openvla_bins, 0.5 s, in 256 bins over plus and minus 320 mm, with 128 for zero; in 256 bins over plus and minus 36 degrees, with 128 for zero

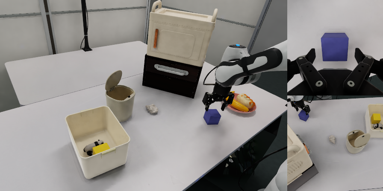R 364 76 1019, -8 82 56, 99 0 15, 85. Camera 674, 9 -82 -56

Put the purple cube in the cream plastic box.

127 134 132 129 128 128 132
